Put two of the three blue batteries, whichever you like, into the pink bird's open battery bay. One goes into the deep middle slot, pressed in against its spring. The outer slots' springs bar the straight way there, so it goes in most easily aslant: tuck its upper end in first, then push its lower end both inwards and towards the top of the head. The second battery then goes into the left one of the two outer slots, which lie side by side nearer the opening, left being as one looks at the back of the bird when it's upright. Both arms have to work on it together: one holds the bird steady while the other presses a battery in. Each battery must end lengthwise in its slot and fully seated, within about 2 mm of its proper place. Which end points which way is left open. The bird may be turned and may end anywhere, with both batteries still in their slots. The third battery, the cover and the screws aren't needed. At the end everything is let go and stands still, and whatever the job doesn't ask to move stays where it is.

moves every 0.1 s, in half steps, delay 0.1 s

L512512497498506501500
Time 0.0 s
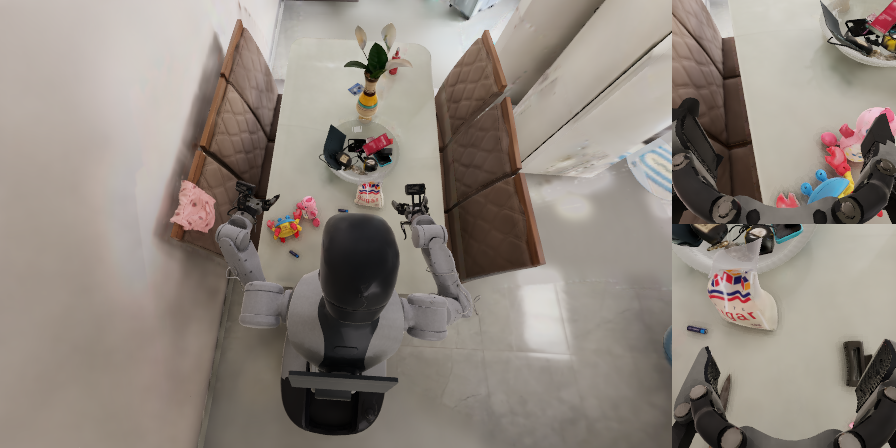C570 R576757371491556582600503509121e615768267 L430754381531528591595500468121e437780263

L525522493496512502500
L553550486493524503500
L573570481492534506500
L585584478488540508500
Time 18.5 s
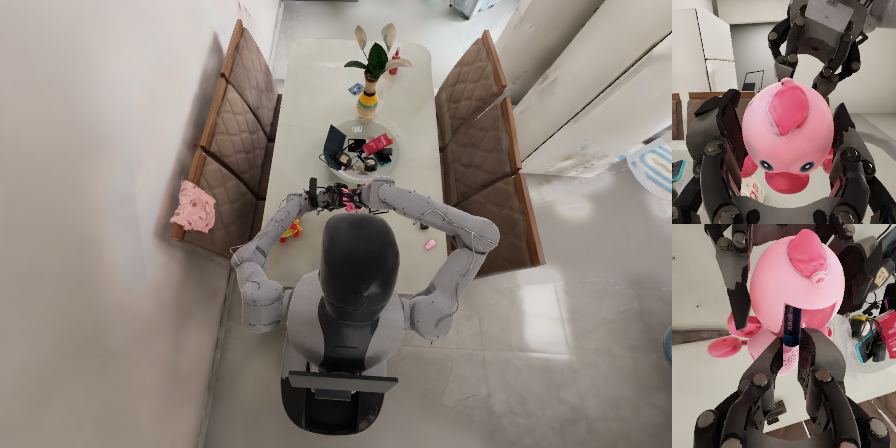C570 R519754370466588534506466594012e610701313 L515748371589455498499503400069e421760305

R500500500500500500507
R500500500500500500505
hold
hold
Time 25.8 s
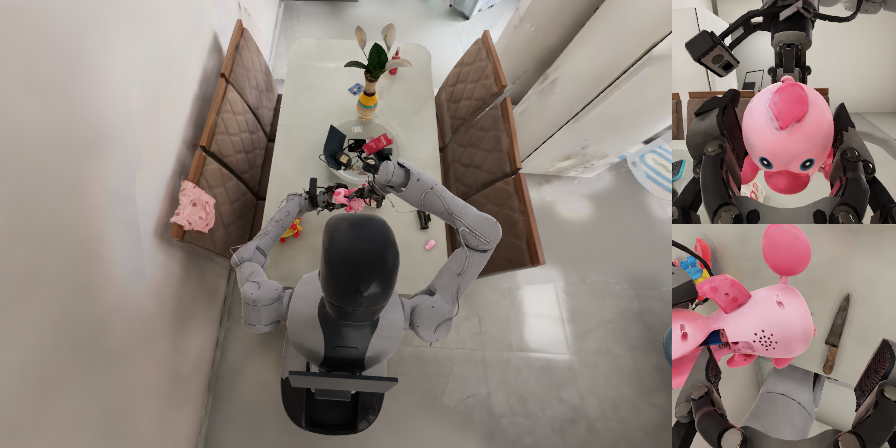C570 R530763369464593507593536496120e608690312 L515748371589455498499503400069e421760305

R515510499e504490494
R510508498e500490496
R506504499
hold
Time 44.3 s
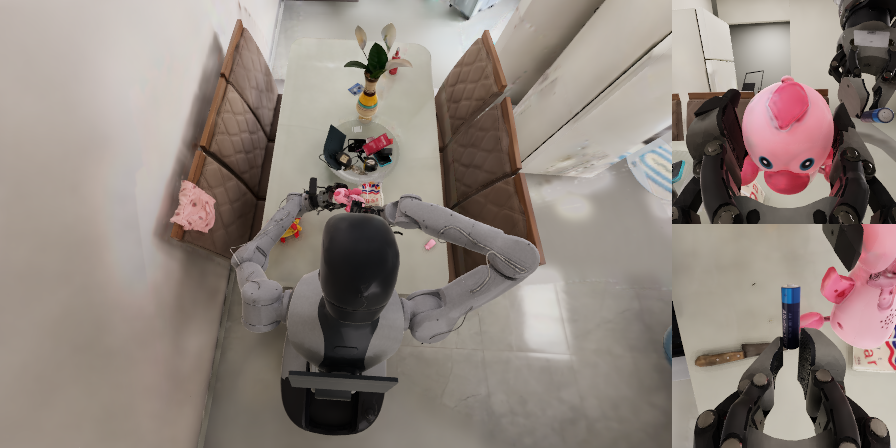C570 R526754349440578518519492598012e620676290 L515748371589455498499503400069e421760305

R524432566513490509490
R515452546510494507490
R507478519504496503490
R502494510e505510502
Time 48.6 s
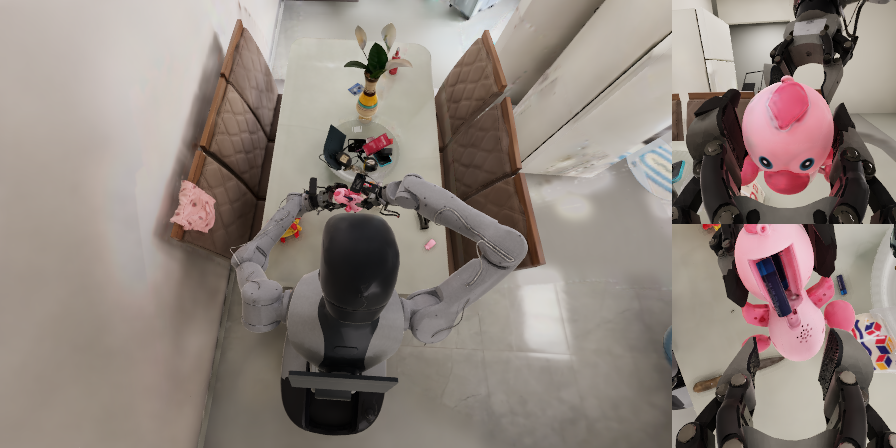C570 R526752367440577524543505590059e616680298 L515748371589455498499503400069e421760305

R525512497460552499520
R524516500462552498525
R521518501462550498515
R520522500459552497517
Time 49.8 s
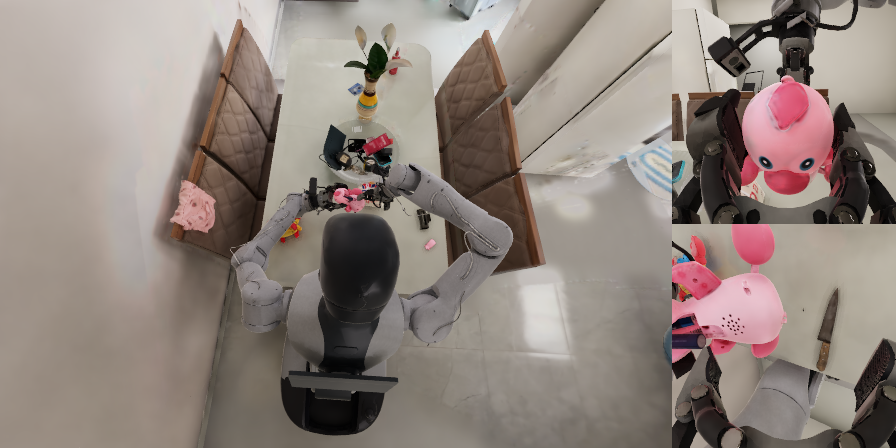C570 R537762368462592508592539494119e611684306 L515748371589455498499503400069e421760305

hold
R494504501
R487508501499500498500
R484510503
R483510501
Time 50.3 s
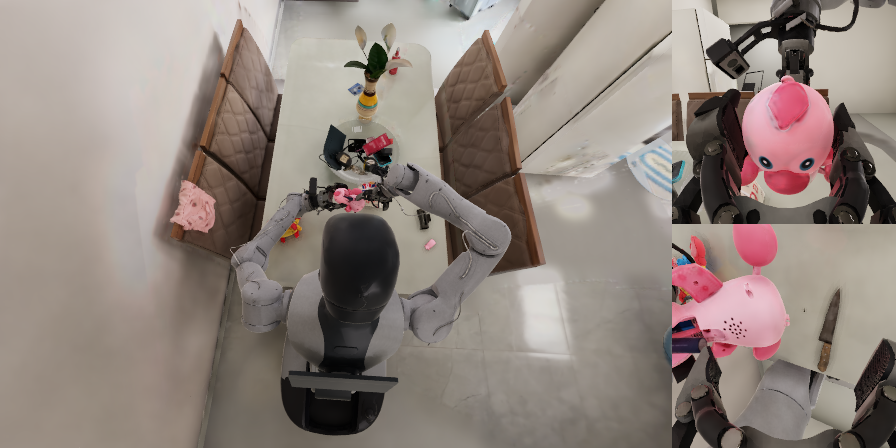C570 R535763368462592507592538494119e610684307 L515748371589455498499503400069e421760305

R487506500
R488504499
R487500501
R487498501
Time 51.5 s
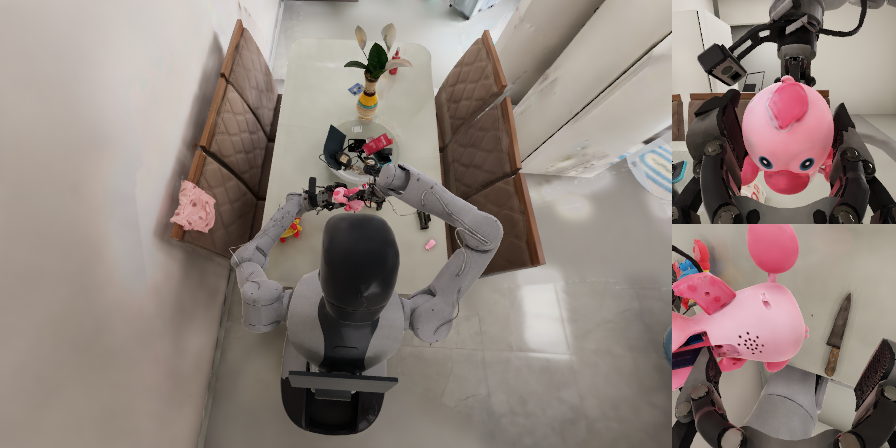C570 R530765369463593507593537493119e606685310 L515748371589454498500503400069e421760305

R490496498 L505504496
R492496497 L505504496
R492496497 L505504496
R492496497 L505504496
R492496497 L505504496
R492496497 L505504496
R489498496 L505504496
R488498497 L505504496
R486498498 L505504496
R486500498 L506504495
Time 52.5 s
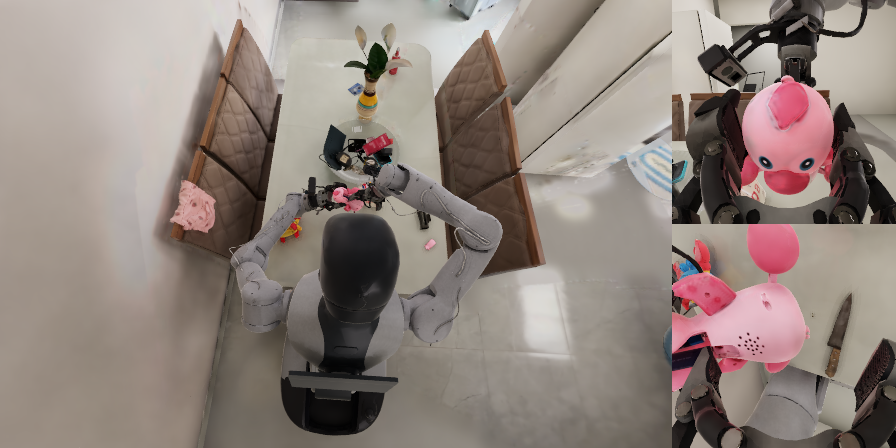C570 R529765369463593508593537493119e606685310 L514748372589454499500503400069e421760305

R488498497 L506502495
R487498495 L506502495
R487496495 L508502494
R489496494 L508502494
R489496494 L508502494
R489496494 L508502494
R489496494 L508502494
R489496494 L508502494
R496498495 L508502494
R504502494 L508502494
R508502494 L508502494
R511502495 L506502495
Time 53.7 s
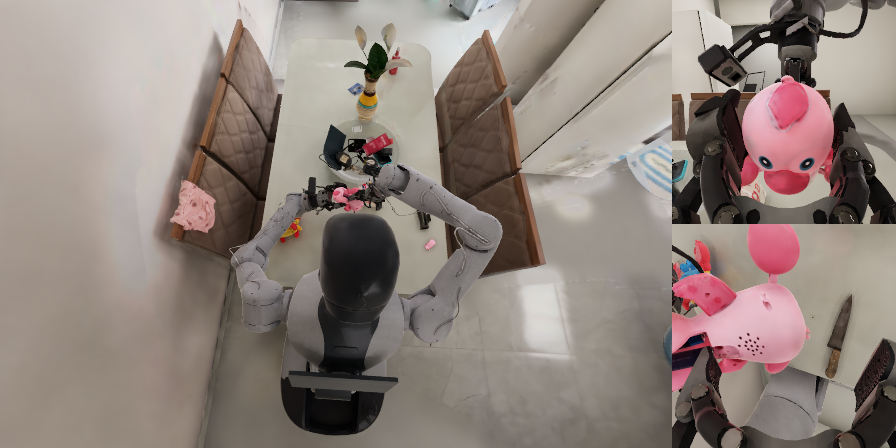C570 R530766369462592508592538494119e606685310 L515748371589455498500503400069e421760305

R510496498
R511492499
R511488499
R508486498
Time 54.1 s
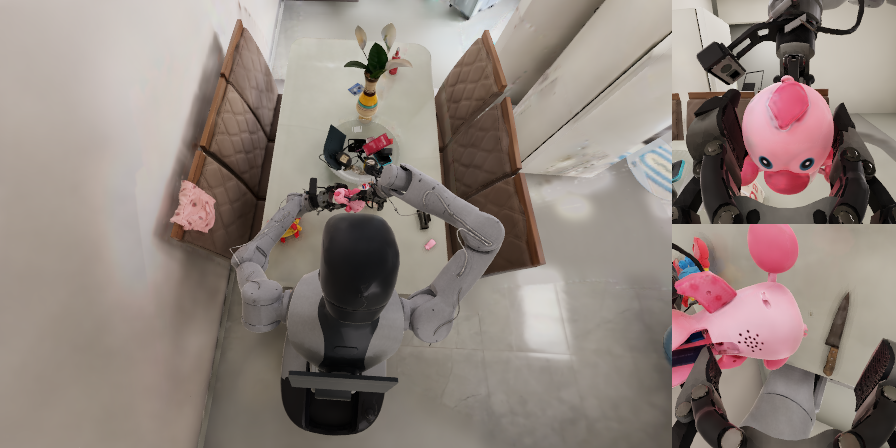C570 R531765368462592507592538494119e607685309 L515748371589455498499503400069e421760305

R499486498
R493486499
R493490499
R497494499
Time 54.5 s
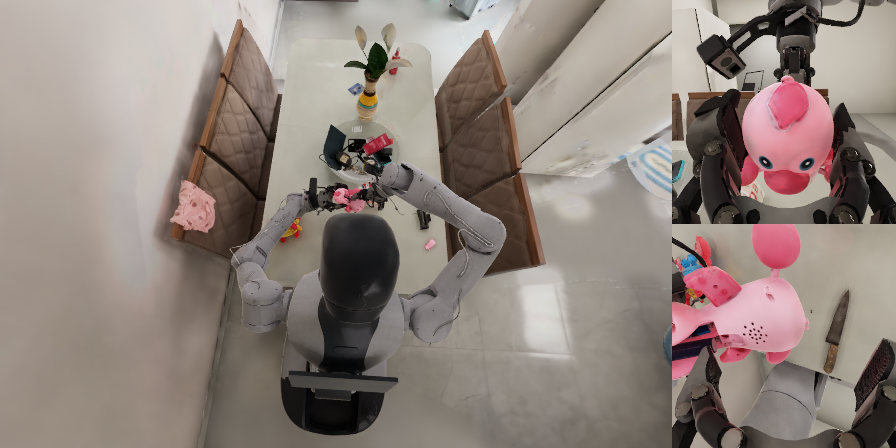C570 R531762368462592507592538494119e607684309 L515748371589455498499503400069e421760305

hold
hold
hold
hold
hold
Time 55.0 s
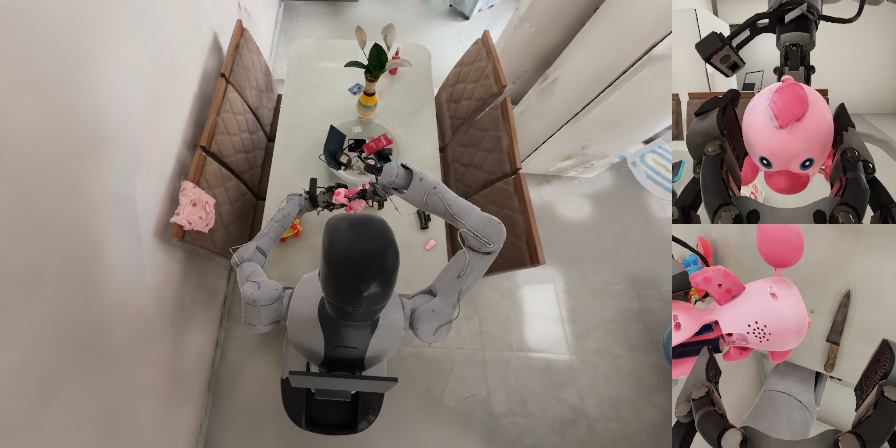C570 R531762368462592507592538494119e607684309 L515748371589455498499503400069e421760305

hold
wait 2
R508502498
R514502498499500503500
R517508499
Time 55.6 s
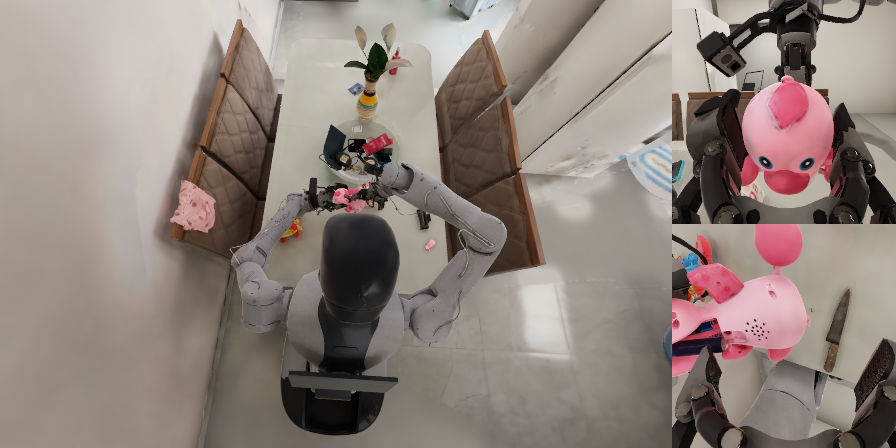C570 R532762368462592507592539494119e608684308 L515748371589455498499503400069e421760305

R515514499
R504516500
R496514502
R491506500
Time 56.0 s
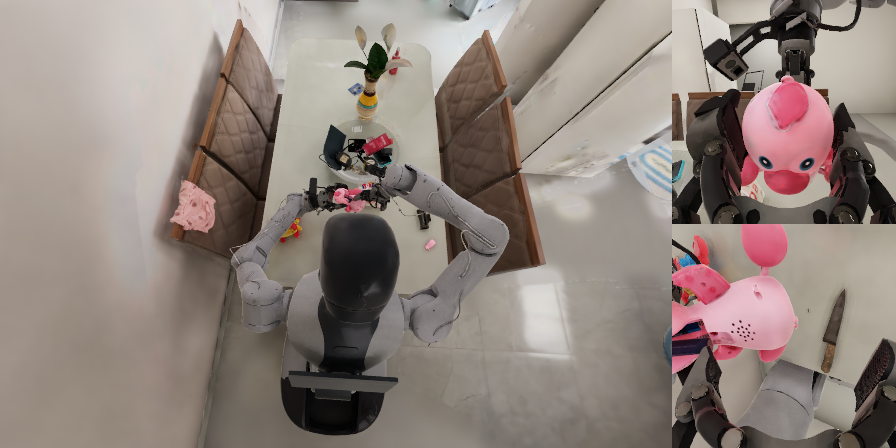C570 R534764368461592507592539494119e609685308 L515748371589455498499503400069e421760305

R489498501
R487494501
R486494504
R486498504
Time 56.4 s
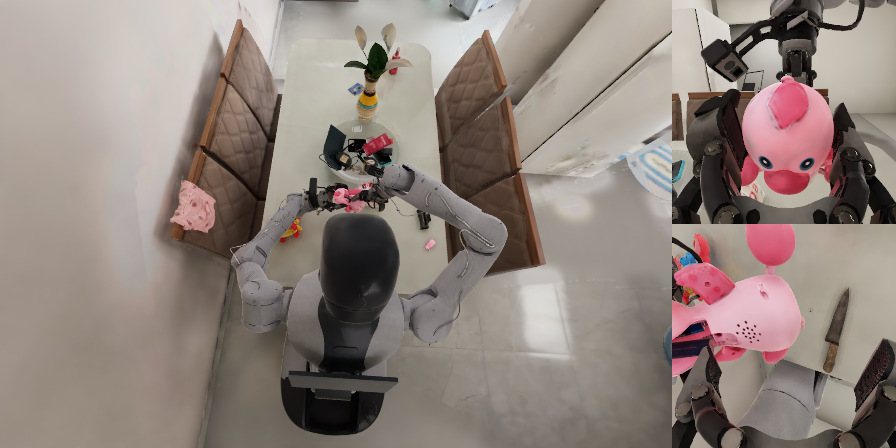C570 R532763367461592506592539494119e608685309 L515748371589455498499503400069e421760305

R486502504
R486504502
R485506501
R487506501
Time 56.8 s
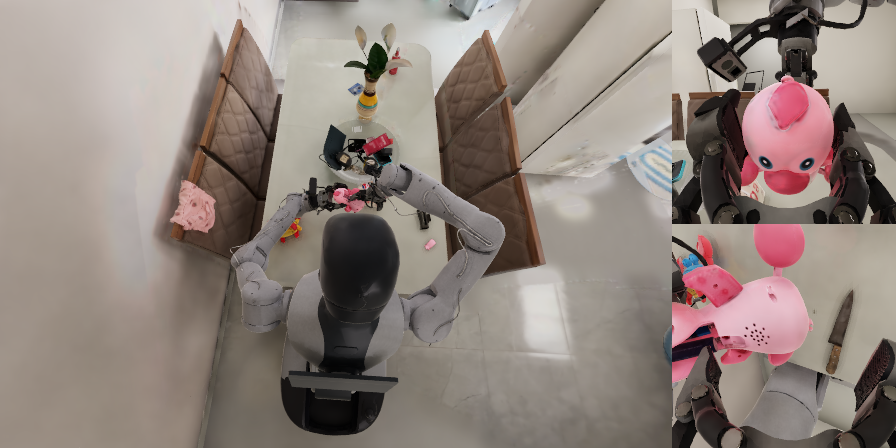C570 R530764368461592507592539494119e607685309 L515748371589455498499503400069e421760305

R492508502
R494506501
R496504500
R495504498
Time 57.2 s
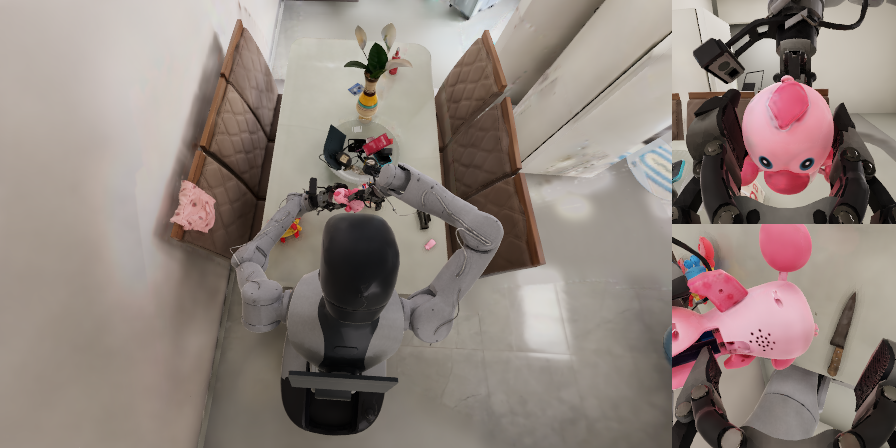C570 R529764368461592507592539494119e606685310 L515748371589455498499503400069e421760305

R496504497
R496504497
R496504497
R496504497
R496502497
R507496497
R516488497
R534472497 L493514503499496512490
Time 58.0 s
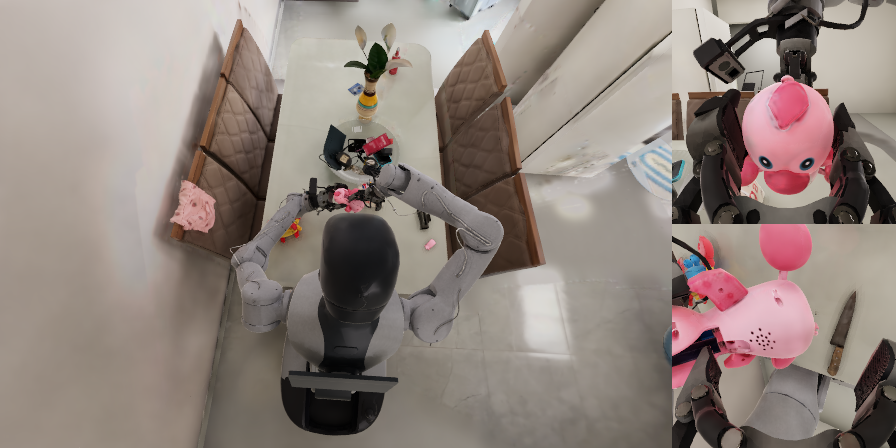C570 R529764368461592507592539494119e607685309 L515748371589455498499503400069e420759305

R547462498 L486528507496492524490e445466499
R555452501 L471550509493486541490e417448493
R557448500 L466570507492484554490
R547454502 L461572507491484557490
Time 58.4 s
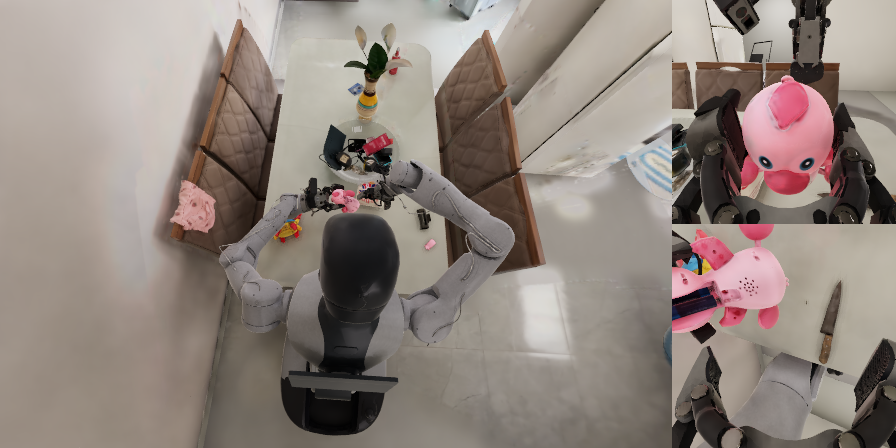C570 R538756366461592506592539494119e611682305 L512756373597475507507500400069e410753303

R537466503 L461568507491484557490
R521482501 L463566506493484552490
R508492503 L465568505494484549490
L477574502495490536490
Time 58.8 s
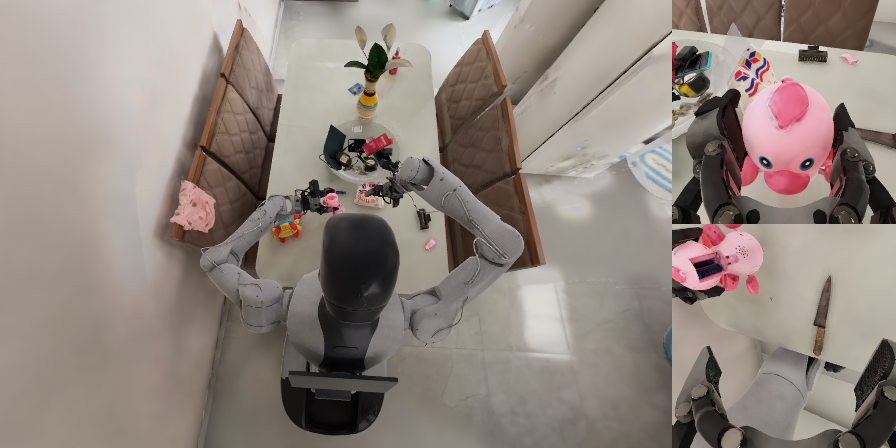C570 R544751366461592507592539494119e614680301 L504771375597515520520499402069e399745299

L485574501497494521490
L487576501497496517490
L487572501496496515490
L492550502497496508490
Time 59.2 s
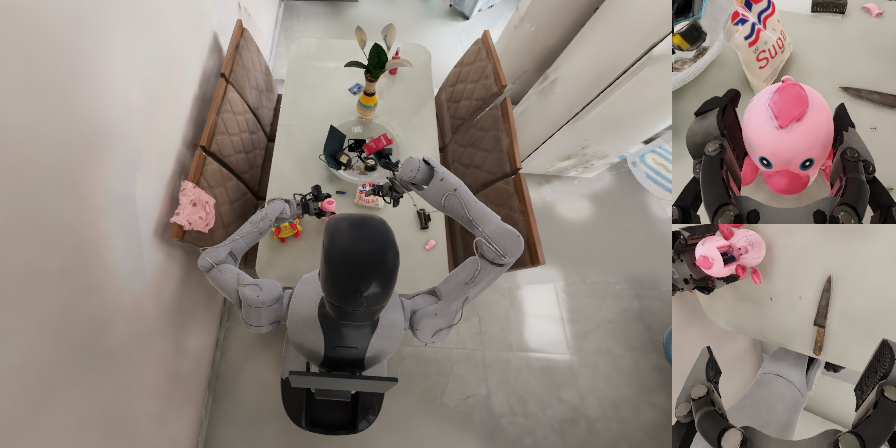C570 R544751366461592507592539494119e614680300 L501786376592532524525501403069e398745299

L496534500
L498518501
L498512501
L497506499
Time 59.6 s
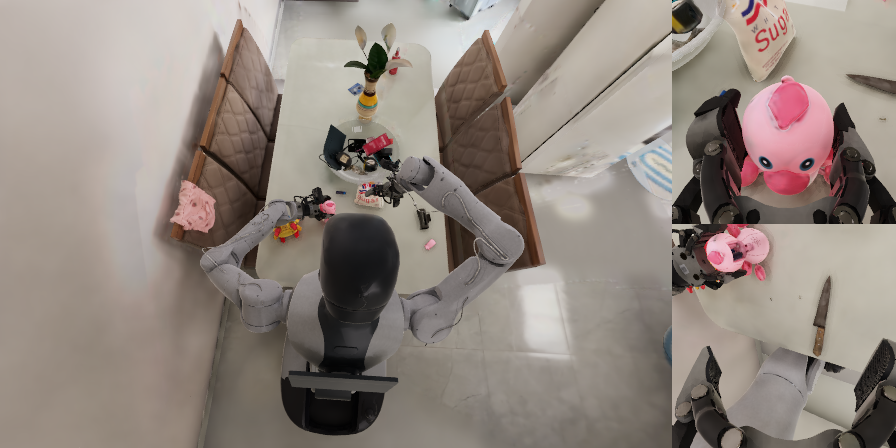C570 R544751366461592507592539494119e614680300 L501790376591533524526501403069e399746299

L497506499
L496504500
L496504500
L498504501
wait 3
L498502501500500500524
L500502500500500500524
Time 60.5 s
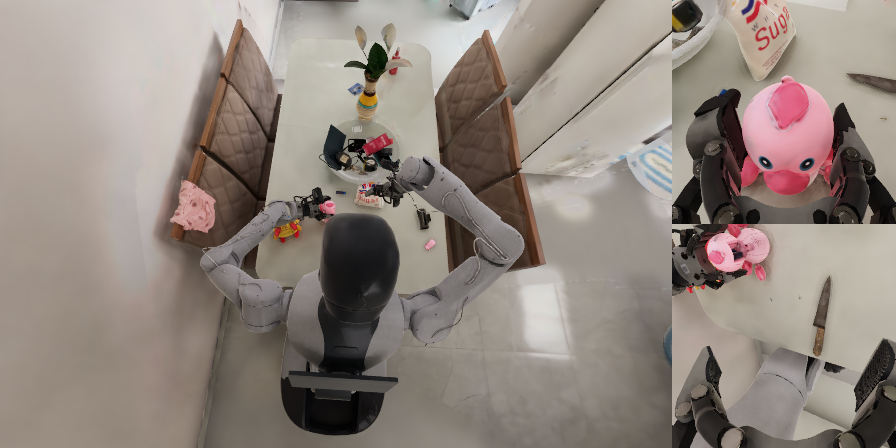C570 R544751366461592507592539494119e614680300 L501791376591533524526500403070e399746298

L500500500500500500521
L499502498500500500505
hold
hold
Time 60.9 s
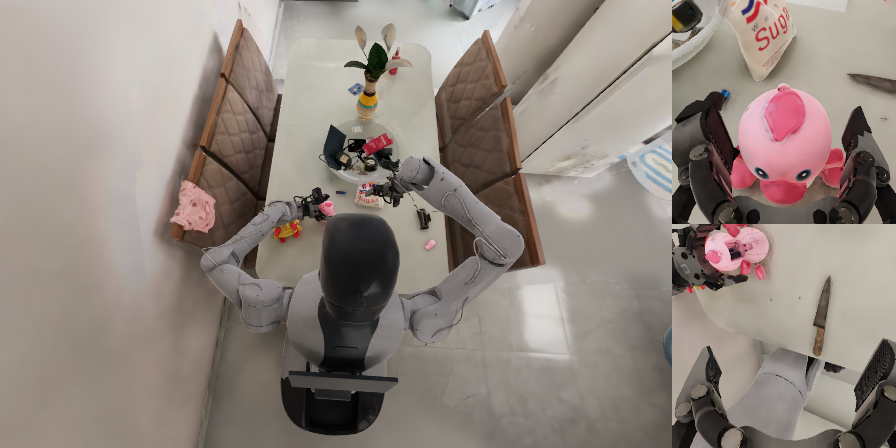C570 R544751366461592507592539494119e614680300 L501791376591533524526500403092e399746298

hold
L490498498500502500509
L480494496500502500509
L462484494500500500519
L450474488502498499514
L438460485502498499513
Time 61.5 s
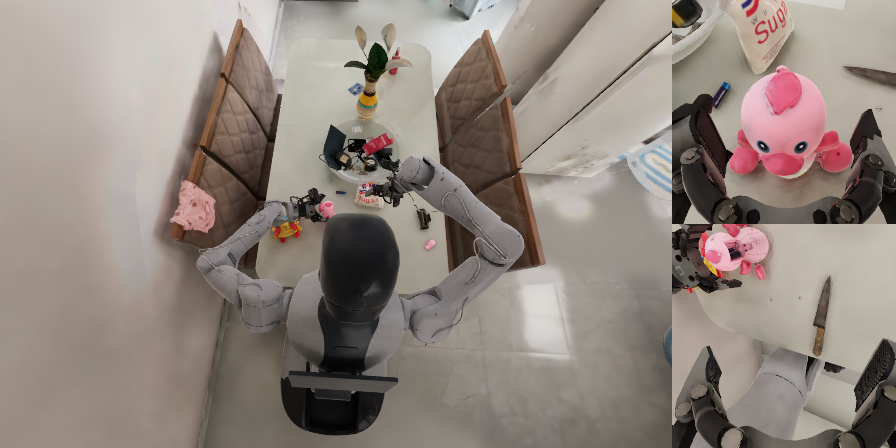C570 R544751366461592507592539494119e614680300 L494789374591534524525501403112e395742295

L429452480500500500507
L439456487500500500506
L456466490
L481482493
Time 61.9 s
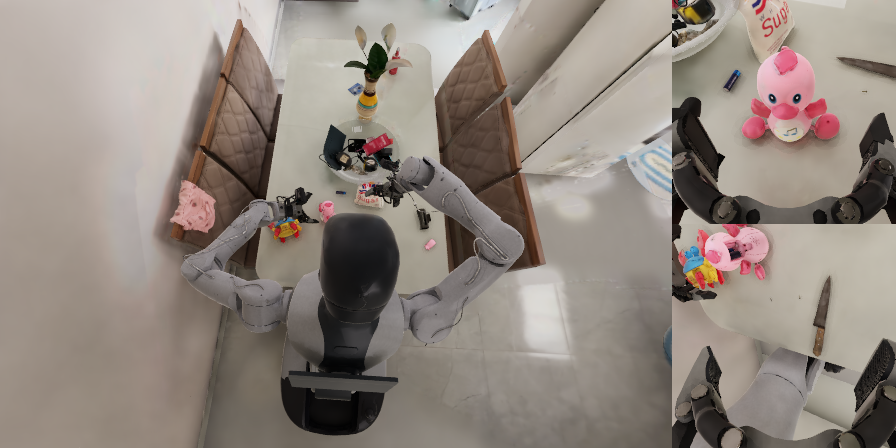C570 R544751366461592507592539494119e614680300 L483782371591534524525501403119e388736290

L495490498
L502494499
L503494501
L503496501
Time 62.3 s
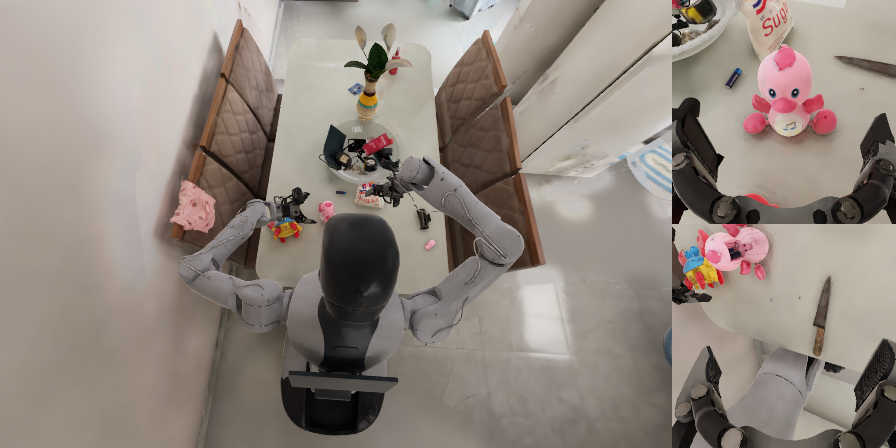C570 R544751366461592507592539494119e614680300 L481781371591534524525501403120e387734289

L503496501
L501496502
hold
hold
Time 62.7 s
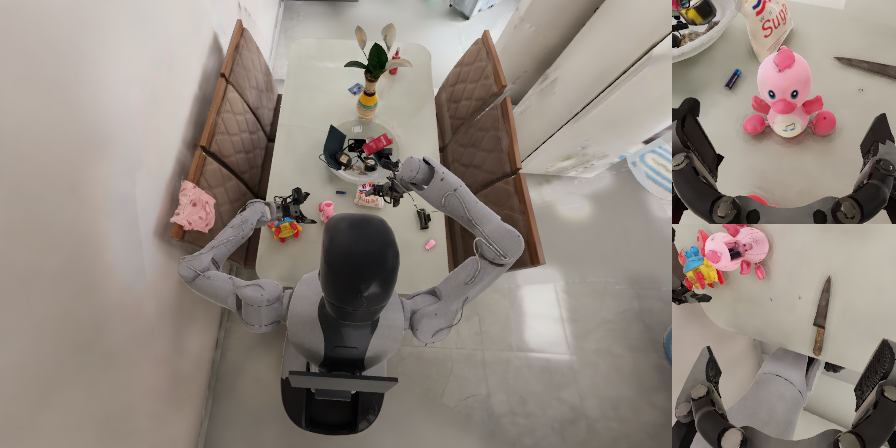C570 R544751366461592507592539494119e614680300 L481781371591534524525501403120e387734289

hold
hold
hold
hold
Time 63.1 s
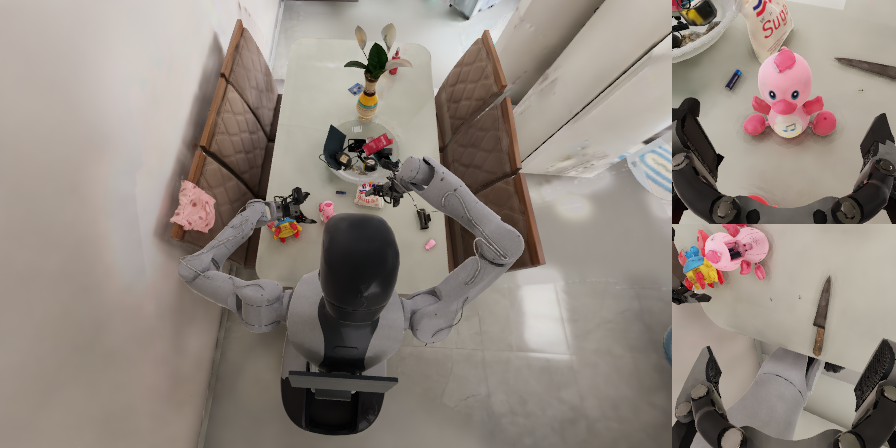C570 R544751366461592507592539494119e614680300 L481781371591534524525501403120e387734289

hold
hold
hold
hold
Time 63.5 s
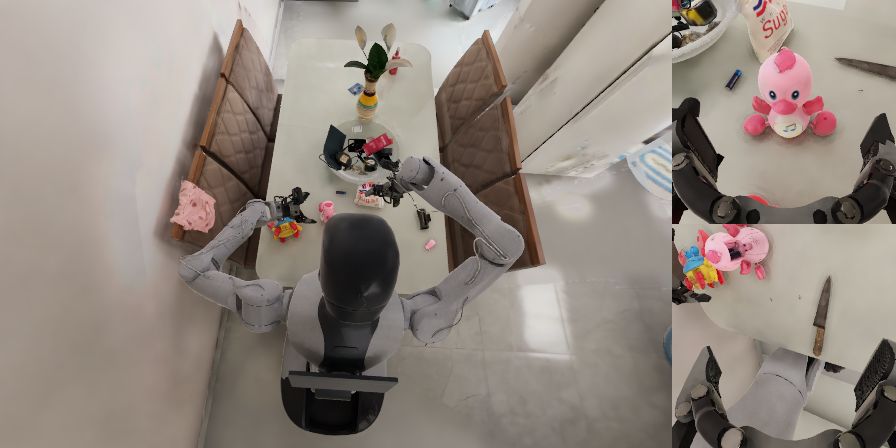C570 R544751366461592507592539494119e614680300 L481781371591534524525501403120e387734289

done
